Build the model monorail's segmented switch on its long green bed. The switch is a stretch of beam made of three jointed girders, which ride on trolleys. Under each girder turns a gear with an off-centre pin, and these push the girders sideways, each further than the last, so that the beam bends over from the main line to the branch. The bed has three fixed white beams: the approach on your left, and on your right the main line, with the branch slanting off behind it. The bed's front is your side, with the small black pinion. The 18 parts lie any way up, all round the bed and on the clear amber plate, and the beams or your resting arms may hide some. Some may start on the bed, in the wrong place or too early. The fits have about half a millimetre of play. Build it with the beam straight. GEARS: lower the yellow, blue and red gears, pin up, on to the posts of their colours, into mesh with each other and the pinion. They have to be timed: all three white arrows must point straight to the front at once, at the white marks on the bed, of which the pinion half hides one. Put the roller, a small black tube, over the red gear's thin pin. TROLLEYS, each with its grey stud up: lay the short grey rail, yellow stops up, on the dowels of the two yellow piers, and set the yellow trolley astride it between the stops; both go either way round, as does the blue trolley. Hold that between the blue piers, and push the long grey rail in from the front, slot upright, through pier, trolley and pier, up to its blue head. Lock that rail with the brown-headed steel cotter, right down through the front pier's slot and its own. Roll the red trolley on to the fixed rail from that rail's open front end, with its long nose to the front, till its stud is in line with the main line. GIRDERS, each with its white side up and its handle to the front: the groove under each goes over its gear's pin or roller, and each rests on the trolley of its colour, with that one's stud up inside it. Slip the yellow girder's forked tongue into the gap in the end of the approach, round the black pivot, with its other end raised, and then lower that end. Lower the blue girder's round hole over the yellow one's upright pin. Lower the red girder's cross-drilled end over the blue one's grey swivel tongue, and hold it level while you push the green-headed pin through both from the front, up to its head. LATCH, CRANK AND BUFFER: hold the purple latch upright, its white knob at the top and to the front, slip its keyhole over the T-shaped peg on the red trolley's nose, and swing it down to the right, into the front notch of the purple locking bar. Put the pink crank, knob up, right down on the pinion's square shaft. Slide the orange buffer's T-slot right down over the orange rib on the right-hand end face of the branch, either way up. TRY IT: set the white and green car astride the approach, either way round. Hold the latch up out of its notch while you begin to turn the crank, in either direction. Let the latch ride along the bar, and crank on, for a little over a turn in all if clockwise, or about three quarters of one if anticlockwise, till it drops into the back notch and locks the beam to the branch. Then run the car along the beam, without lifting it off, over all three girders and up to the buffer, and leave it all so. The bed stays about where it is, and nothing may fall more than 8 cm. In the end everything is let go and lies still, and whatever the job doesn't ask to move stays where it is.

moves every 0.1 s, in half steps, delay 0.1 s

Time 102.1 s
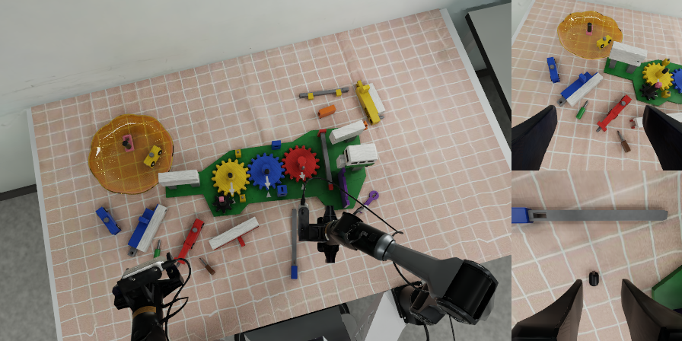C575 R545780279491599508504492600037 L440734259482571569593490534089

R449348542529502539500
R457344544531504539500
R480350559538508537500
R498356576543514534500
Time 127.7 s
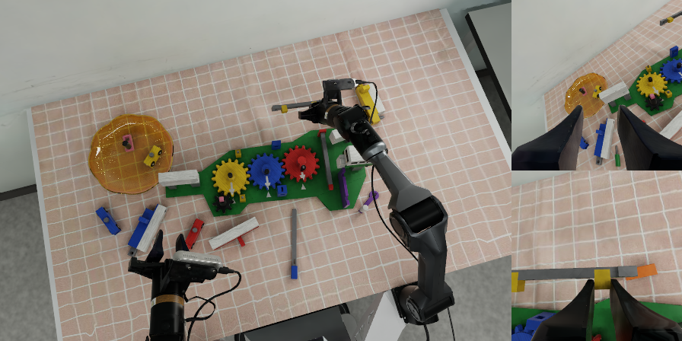C575 R537766363478585548597517515015 L456705273487550586585550483034

R432438353483494518490 L592472542509550567500
R440444347481494518490 L594520536500550568500
R447446343481494518490 L593552531496548569500
R458452340479494517490 L594576521493548571500
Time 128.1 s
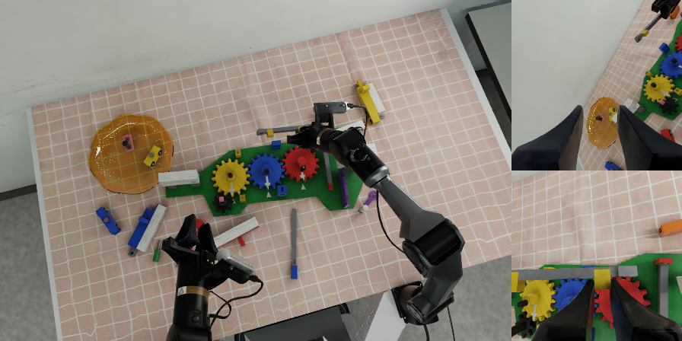C575 R526754337467586539594529515015 L472702280497544590548579463034

R466456335479494517490 L596588513491548570500
R478462337477492515490 L595586503494548569500
R488468339478492513490 L594578496499550566500
R496476354478494511490 L586568490501546558500
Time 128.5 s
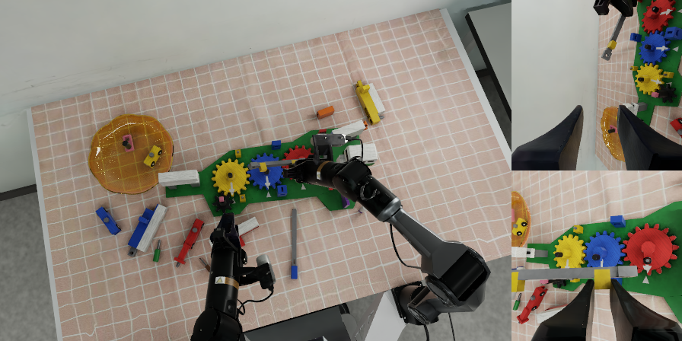C575 R522748314459586530591538515015 L486715282503548588509587452034

R503482366481494509490 L578560488502544552500
R507488388483494508490 L566550487503536542500
R508490401484494506490 L558544485505532536500
R509492422486496505490 L547534488504526530500
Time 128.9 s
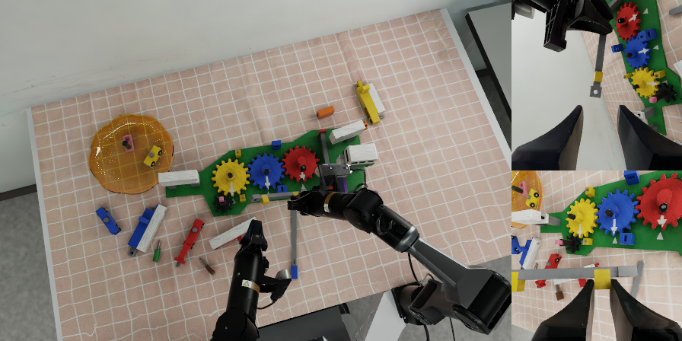C575 R522744293453586520588545513015 L499725279511549587472585456034

R509494436489496503490 L538528490502522523500
R505498458494496500490 L524518494500514515500
R503498474 L513514497500508508500
R502498484 L509510498500504506500
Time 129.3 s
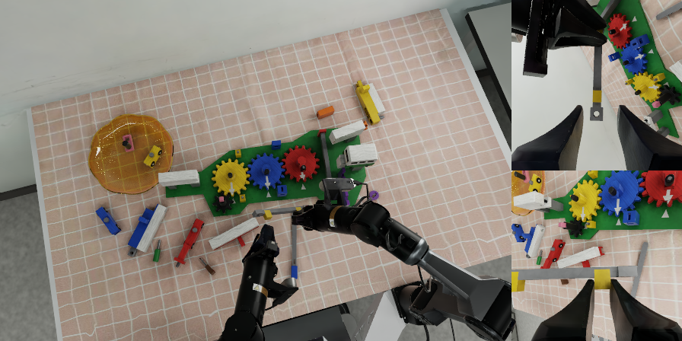C575 R523743286452586517587547512015 L502727278515549586462583460034

R503498488 L506508500500502506500
R503498488 L506508500
R503500488 L504508501
R503500490 L502506501
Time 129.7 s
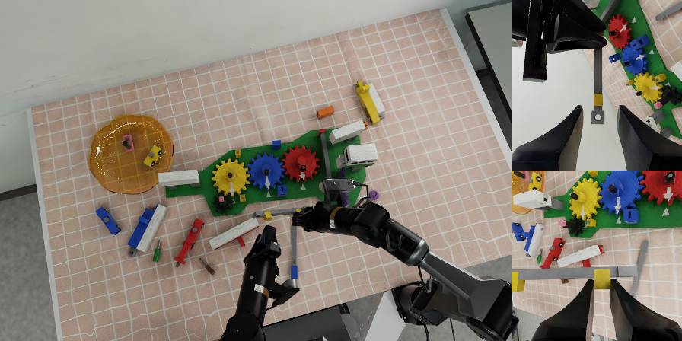C575 R523743286452586516588547512015 L503727278515548586460583461034

R502500494 L498504499
hold
hold
hold
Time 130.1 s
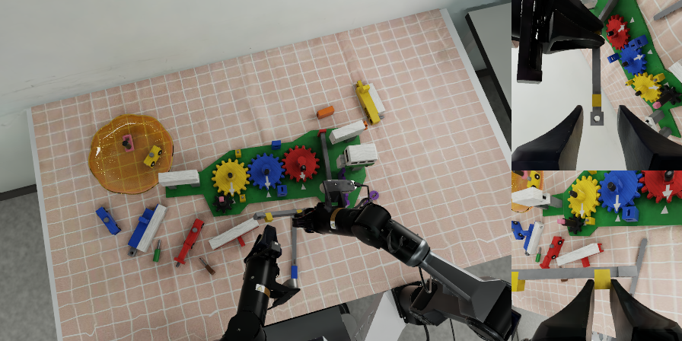C575 R524743285452586516588546512015 L503728278514549586459582460034

hold
hold
L501504519501500498500
L503508536
L507512543
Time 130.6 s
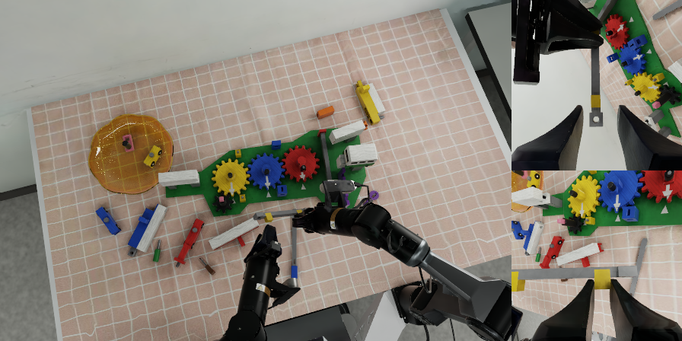C575 R524743285452586516588546512015 L503729279514549586459582460034

L509510544
L511504536503502495500
L509500529503502495500
L507494521503502495500
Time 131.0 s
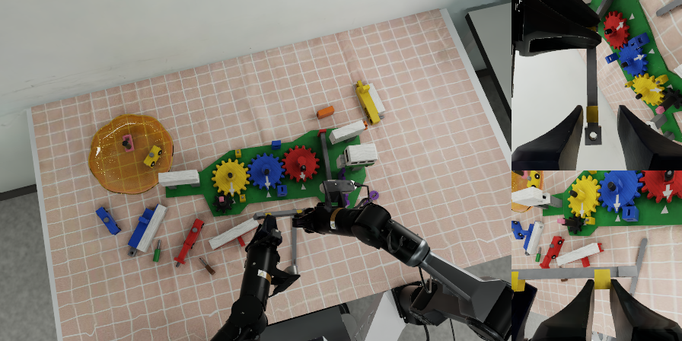C575 R524743285452586516588546512015 L504733285513550586458581459034

L506492516
L505490512
L506490510
L504488507
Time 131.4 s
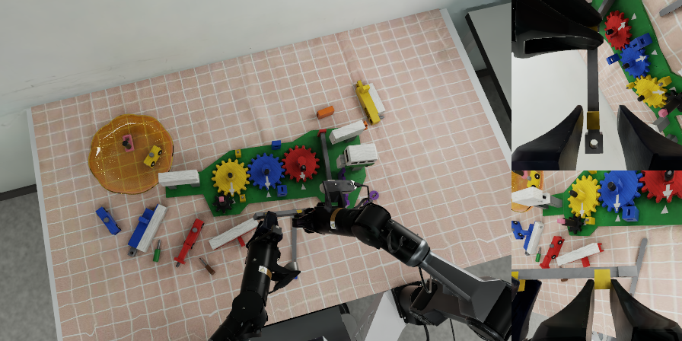C575 R524743285452586516588546512015 L504734287514550586458581460034

L503488505
L503488505
L503488505
L503490505501500496465
L501494502501500498465
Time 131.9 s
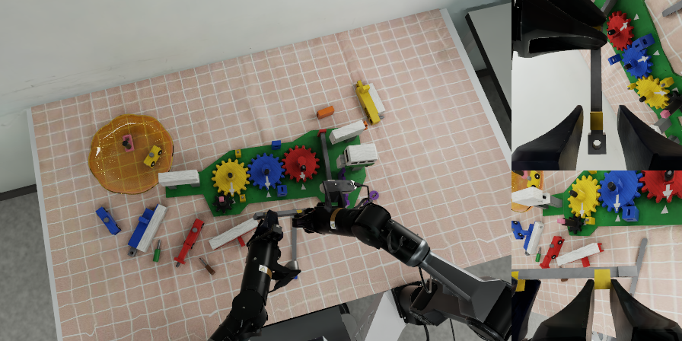C575 R524743285452586516588546512015 L505733287515549586459582460026

L500496500501500498481
L498500499500500500489
L500500500500500500489
L500500500500500500489
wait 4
R500500500499500502516
R500500500500500500516
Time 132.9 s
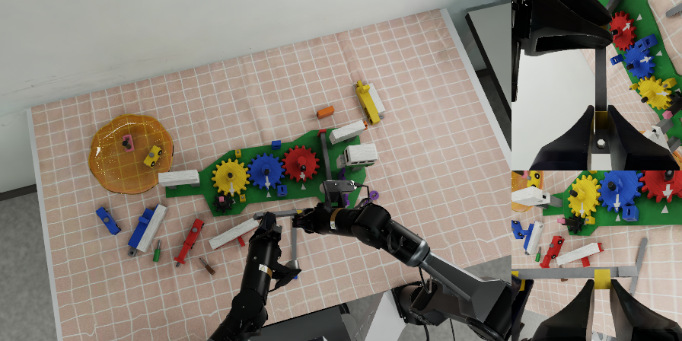C575 R524743285452586516588546513016 L505732287515548586460583461011

R500500500500500500512
hold
R515478498
R528456495
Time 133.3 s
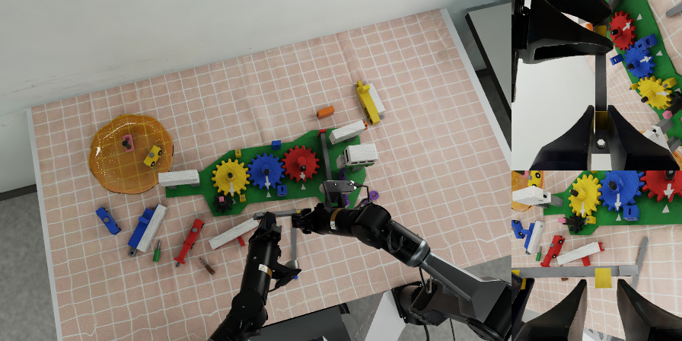C575 R524743284452586515588547513029 L505732287515548586460583461011

R557442511506502500500
R582438533515504500500
R610454555525506499540 L496502507496490491490
R627468567534508497540 L490504516492482483490
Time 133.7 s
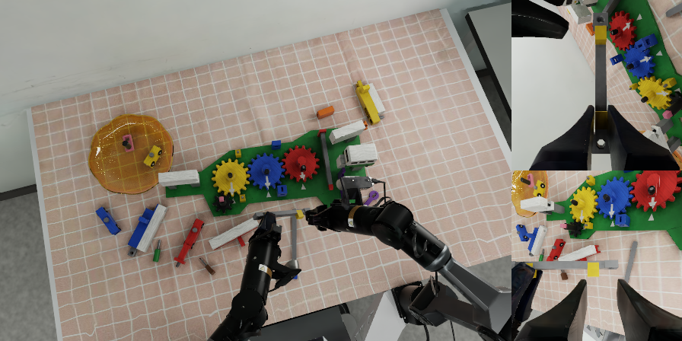C575 R535733289451584523587547515044 L505732288515548586461583460011

R642486565538508492540 L480508528486468469490
R647492561540510488527 L472510534481458462490
R644494549543510485514 L469516537477448454490
R640494540545512481500 L469520537476444450490
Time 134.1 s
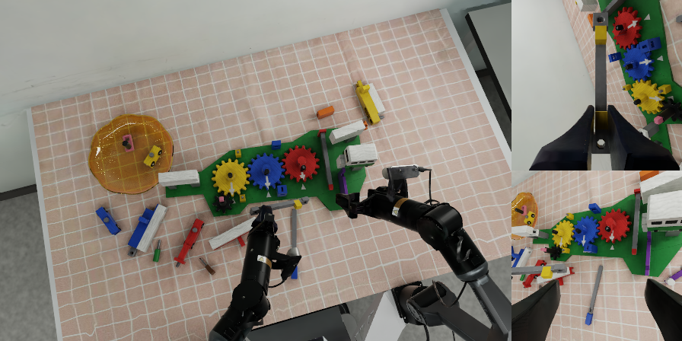C575 R557731297456580540590540518087 L502733292509552585481584450011

R628496526539512477500 L470524535475440448490
R618498517535512476500 L470526533475440446490
R599500508529512479500 L471526531475440446490
R588502503526510480500 L473528530477440446490
